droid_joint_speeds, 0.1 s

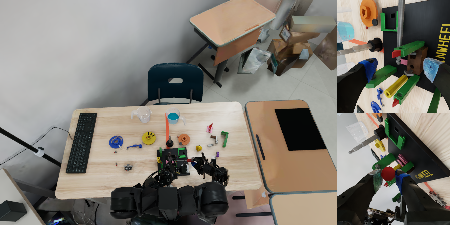R joints -7 3 28 78 75 -13 -71, 253 -137 90, 56 66 -51, -62 -8 -78, 18. L joints -9 -13 62 95 28 -19 58, 246 -30 93, 58 -22 -78, -81 -4 -59, 68. Camera -87 -10 1242, 50 0 -87, -3 -100 -2

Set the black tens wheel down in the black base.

[0.00, 0.00, 0.00, 0.00, 0.00, 0.00, 0.00, 0.96, 0.27, -0.23, -0.22, 0.61, -0.24, 0.08, 0.19, 0.25]
